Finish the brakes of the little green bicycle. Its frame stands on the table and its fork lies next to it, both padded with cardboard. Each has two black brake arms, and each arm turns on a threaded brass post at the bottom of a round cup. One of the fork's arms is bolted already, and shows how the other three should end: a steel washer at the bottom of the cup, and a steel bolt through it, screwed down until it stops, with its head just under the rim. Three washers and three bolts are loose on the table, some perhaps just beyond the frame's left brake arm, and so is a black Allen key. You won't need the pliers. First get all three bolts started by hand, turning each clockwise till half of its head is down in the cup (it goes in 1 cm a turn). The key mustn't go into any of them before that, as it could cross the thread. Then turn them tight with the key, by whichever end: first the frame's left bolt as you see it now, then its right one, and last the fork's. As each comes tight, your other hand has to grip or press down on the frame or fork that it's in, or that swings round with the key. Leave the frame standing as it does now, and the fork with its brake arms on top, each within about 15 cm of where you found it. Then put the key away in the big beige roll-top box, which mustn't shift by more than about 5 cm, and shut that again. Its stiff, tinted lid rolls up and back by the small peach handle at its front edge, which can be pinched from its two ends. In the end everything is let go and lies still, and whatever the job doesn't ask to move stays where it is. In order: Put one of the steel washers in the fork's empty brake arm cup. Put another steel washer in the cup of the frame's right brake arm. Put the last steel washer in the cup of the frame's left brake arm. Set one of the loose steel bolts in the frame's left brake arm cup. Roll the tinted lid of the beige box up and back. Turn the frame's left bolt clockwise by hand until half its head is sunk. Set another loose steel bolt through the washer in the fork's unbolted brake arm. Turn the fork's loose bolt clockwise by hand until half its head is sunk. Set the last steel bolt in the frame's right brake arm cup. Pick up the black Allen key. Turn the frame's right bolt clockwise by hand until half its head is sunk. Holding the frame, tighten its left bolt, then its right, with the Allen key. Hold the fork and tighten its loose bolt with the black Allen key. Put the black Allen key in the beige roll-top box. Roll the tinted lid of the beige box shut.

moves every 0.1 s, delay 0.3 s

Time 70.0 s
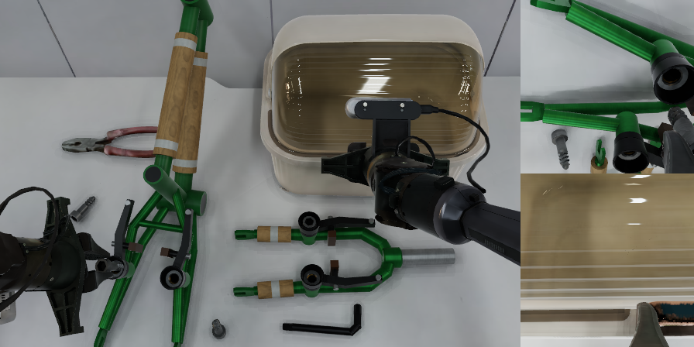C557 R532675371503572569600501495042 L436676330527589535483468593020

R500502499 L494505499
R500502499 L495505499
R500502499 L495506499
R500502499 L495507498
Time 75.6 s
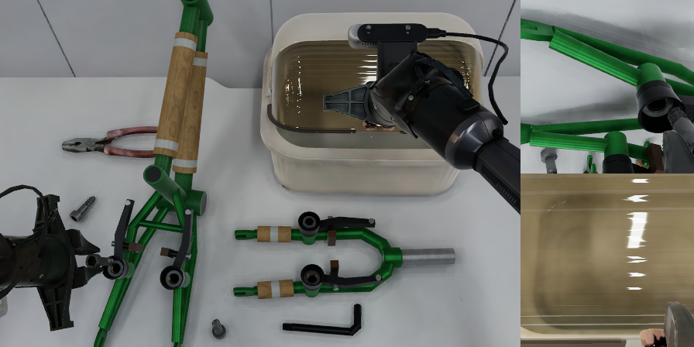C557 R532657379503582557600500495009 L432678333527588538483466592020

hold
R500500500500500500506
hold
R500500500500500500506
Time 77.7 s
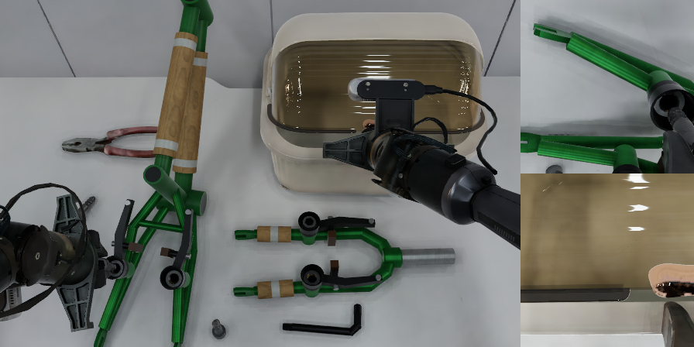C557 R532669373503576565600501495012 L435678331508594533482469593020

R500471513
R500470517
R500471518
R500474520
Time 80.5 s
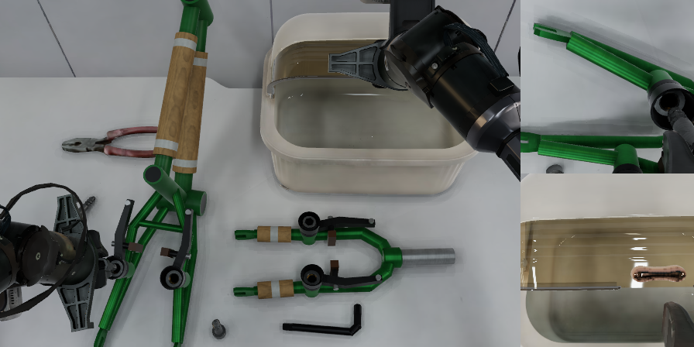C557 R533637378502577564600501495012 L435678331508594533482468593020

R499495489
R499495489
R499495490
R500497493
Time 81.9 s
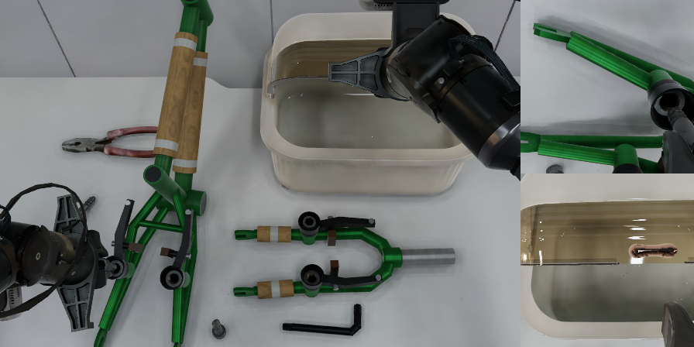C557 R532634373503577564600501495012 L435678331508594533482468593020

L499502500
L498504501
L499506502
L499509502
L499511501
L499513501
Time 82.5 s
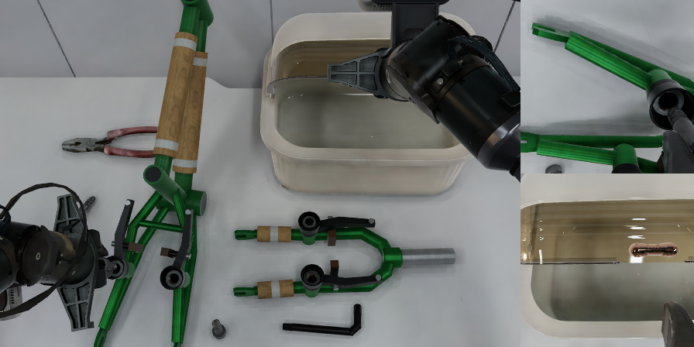C557 R532634373503577564600500495012 L435677332508594534482468593020

L499515500
L499515499
L499515499
L499517499
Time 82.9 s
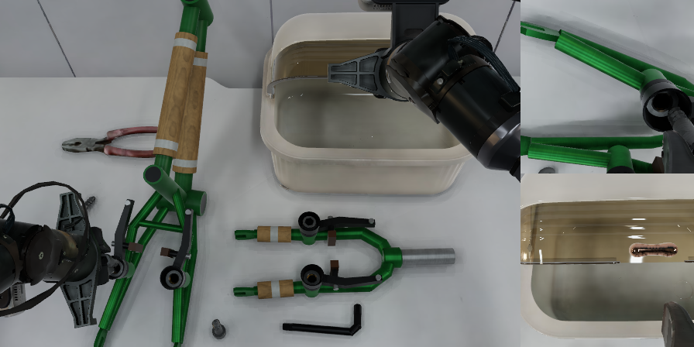C557 R532634373503577564600500495012 L435679333508593535483466593020

L500500500500500500490
hold
L500502500
L499502500
L499498499
L499495497
L499495497
L499498497
L499500498
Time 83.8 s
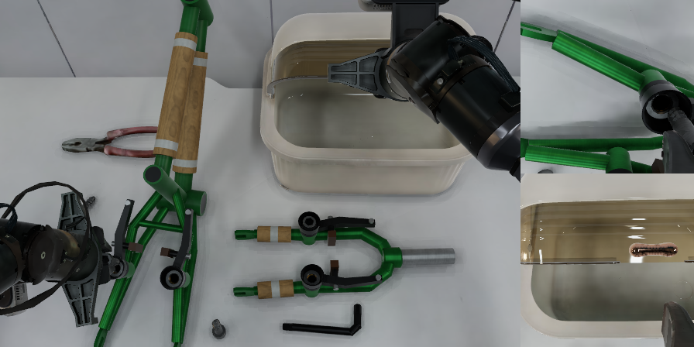C557 R532634373503577564600500495012 L435679334508593536483466592020

L499501498
L499501498
L499501498
hold
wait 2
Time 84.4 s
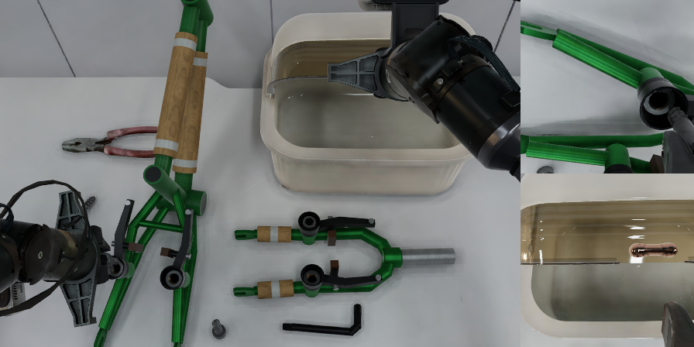C557 R532634373503577564600500495012 L435678333508593536483466593020

hold
L499501498
L498502497
L498503495
L497504493
L497507494
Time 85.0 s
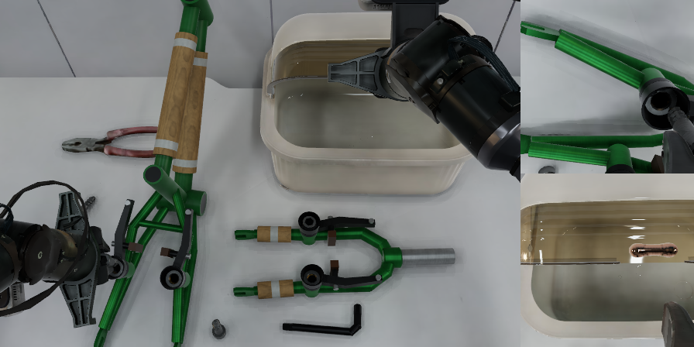C557 R532634373503577564600500495012 L435678333508593535483466593020

L498509498
L500509500
L500511501
L500514501
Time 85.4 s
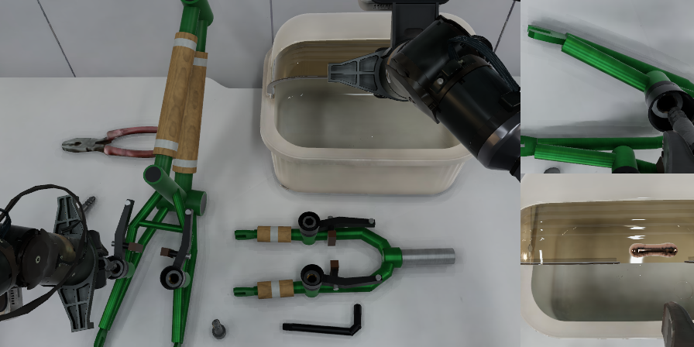C557 R532634373503577564600500495012 L434678332508593535483466593020

L500514500
L500514500
L500514500
L500514500
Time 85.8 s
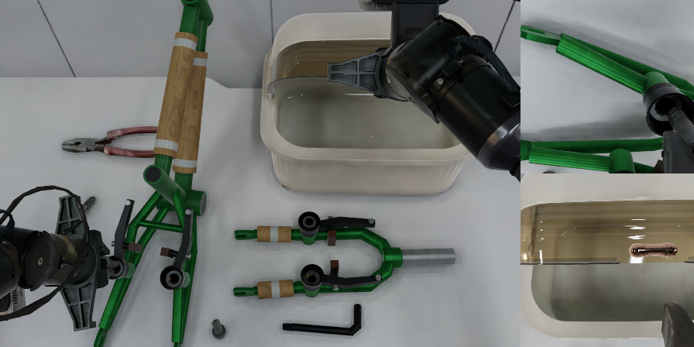C557 R532634373503577564600500495012 L435680333508593536483465592020

L500514501
L500513502
L500513503
L500510502
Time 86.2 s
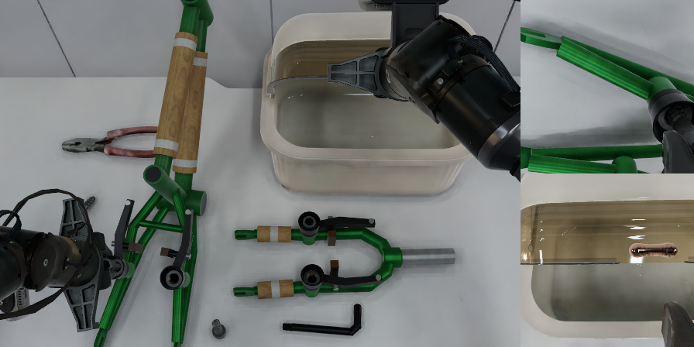C557 R532634373503577564600500495012 L435682333508593536483466593020

L500507501
L500506500500500500515
L500505500500500500515
L500505500500500500509
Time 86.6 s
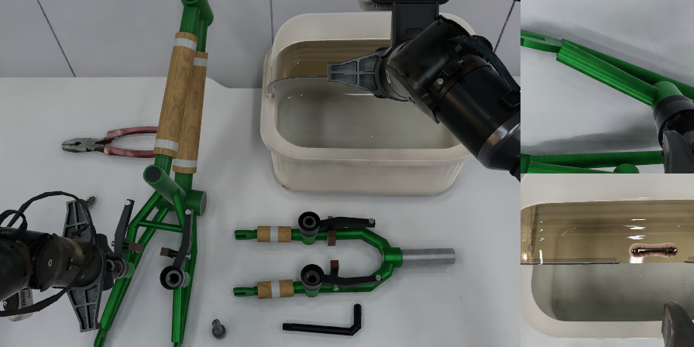C557 R532634373503577564600500495012 L435684334508593535483466593020

L500506499
L499506498
L499505497
L499503497
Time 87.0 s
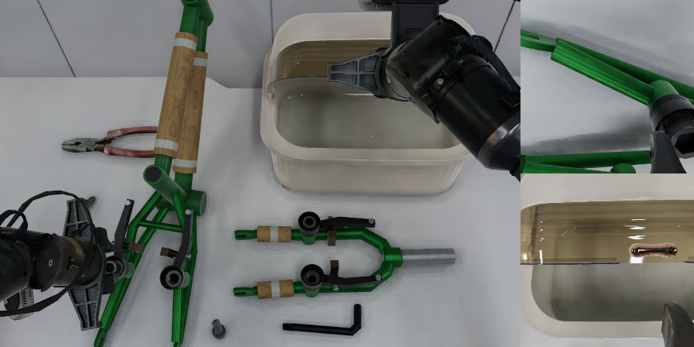C557 R532634373503577564600500495012 L435684334508593536483465592033

hold
L500497499
L500494498499500500500
L500492497498499500500
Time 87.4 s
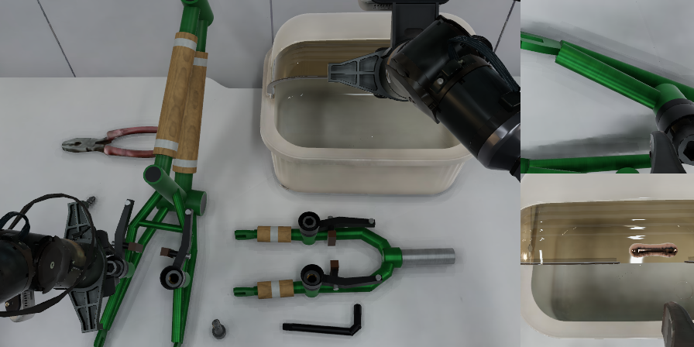C557 R532634373503577564600500495012 L435686334508593536483466593033

L500489497
L500486499499499501500
L501485500
L501487501
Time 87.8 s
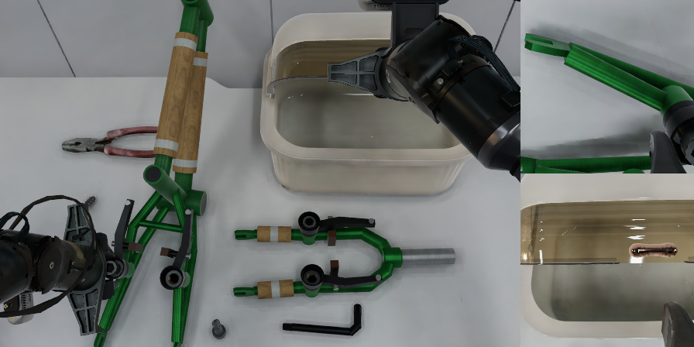C557 R532634373503577564600500495012 L434686332507594533484468593033

L501490502
L502492503
L502492504
L502492504
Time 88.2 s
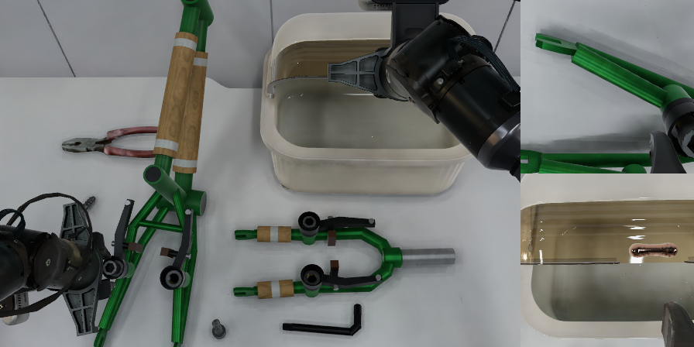C557 R532634373503577564600500495012 L434684331506595532482470594033

L502492504
L502494503
L501497501
hold
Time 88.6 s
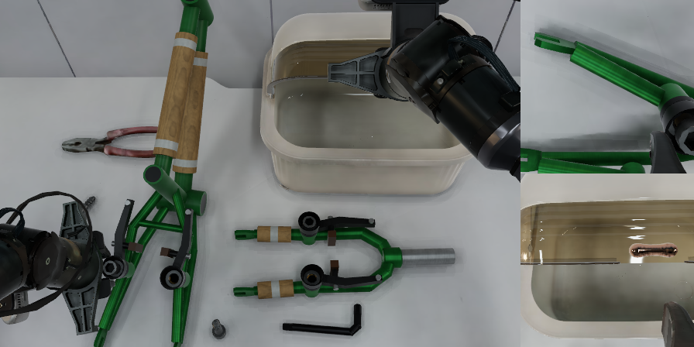C557 R532634373503577564600500495012 L434683332506594532482469594033

hold
hold
hold
L500508503
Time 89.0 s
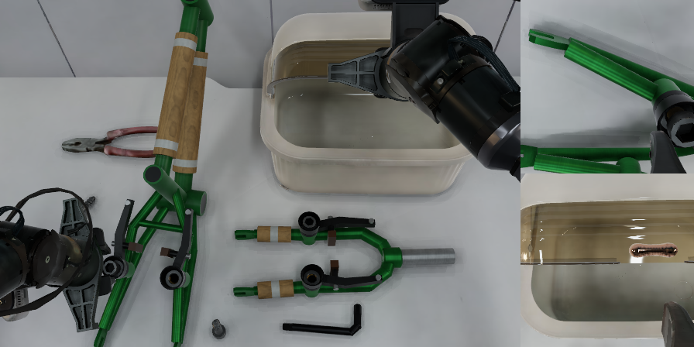C557 R532634373503577564600500495012 L434682332506594533483468593033

L501514505
L501515506
L501512504
L500508501
L500506500
L500505499
L500505499499500500495
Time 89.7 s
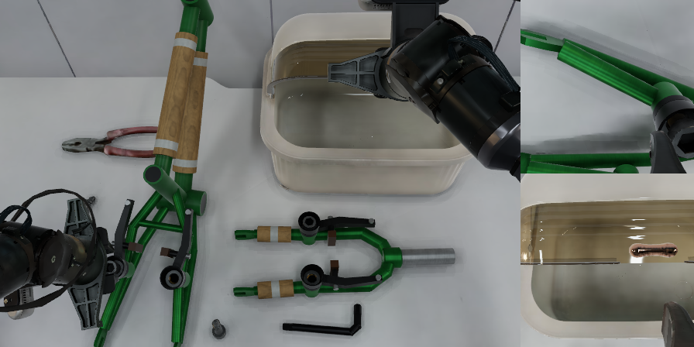C557 R532634373503577564600500495012 L435684334507594534483468593033

L500505499499500500495
L500505499499500500495
L500503499499500500495
L499502499499500500495
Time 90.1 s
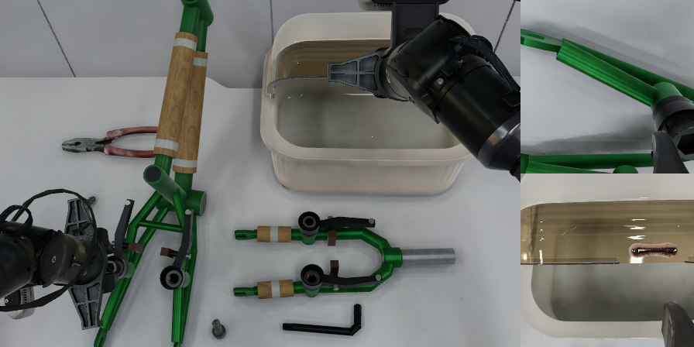C557 R532634373503577564600500495012 L435685334506594533483468593030

L499501499500500500495
L499501499500500500495
L499501499500500500495
L499500499500500500495
